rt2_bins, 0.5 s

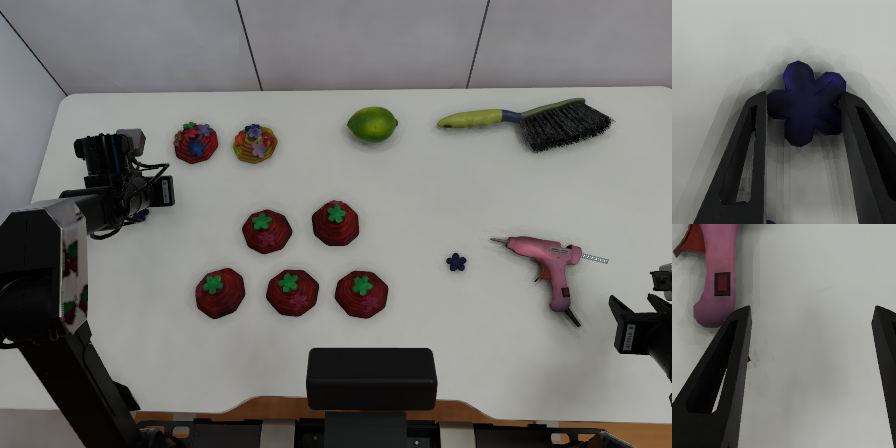R 205 -363 115, 74 2 -67, 3 -100 0, 49. L 444 374 13, 59 2 -81, 3 -100 0, 30. Camera -13 -1 846, 42 6 -91, 2 -100 -5

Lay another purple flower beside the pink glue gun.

0 128 128 128 128 128 128 123 124 117 150 129 128 122 229
